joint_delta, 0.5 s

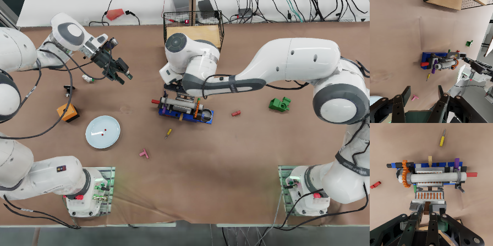R joints 27 39 38 -83 -36 112 -91, 435 41 203, 13 -6 -99, 25 97 -2, 15. L joints 15 13 -20 -120 -38 106 22, 458 323 219, -38 -60 -70, 1 -76 65, 60. Camera -57 34 1055, 33 2 -94, -1 -100 -2

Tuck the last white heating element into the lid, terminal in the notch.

R492532509547530466466485 L500500500500500500500499
